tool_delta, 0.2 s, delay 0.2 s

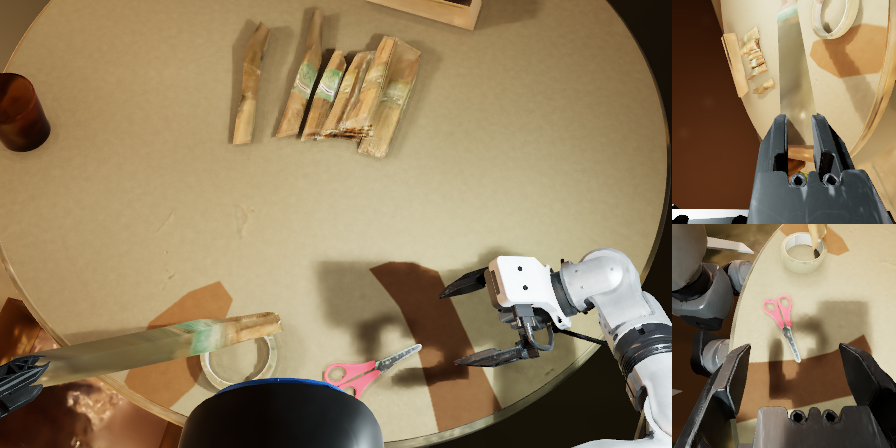R 173 724 224, -81 57 -13, -15 2 99, 75. L -249 643 149, 57 56 60, -29 82 -49, 17. Camera 851, 4 90 44, 100 -5 0

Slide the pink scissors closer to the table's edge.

R500500500500500500501 L483518558508501462483
